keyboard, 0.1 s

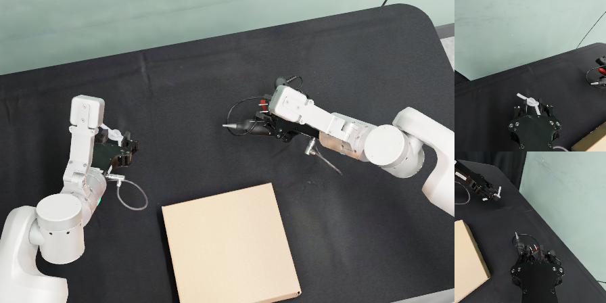R 73 862 438, -67 51 54, 41 -36 84, 27. L -200 892 393, 12 58 80, 99 0 -15, 32. Camera 976, 0 92 38, 100 0 0

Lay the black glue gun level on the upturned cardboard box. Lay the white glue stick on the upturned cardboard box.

R> s7 q1 x27 L> d4 s5 e1 x32
